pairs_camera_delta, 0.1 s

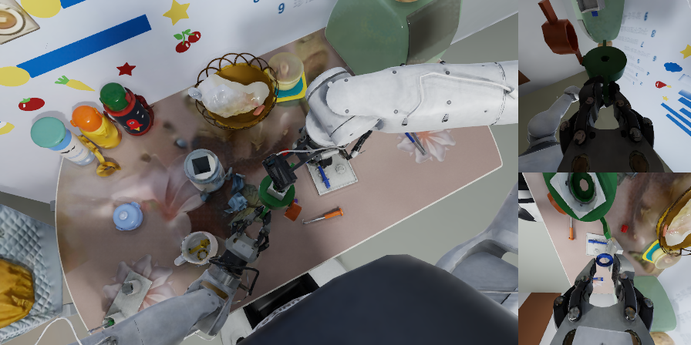R 113 -39 711, -6 26 96, -52 -83 20, 29. L 12 90 710, 54 -82 17, -84 -54 7, 8. Camera 914, 0 -26 -97

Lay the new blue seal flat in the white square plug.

R: position x=-10 y=+4 z=-6 rotation rx=-0.2 ry=+0.3 rz=-0.7 grip=-3 | L: position x=+17 y=-12 z=+14 rotation rx=+2.5 ry=+2.4 rz=-1.8 grip=-8
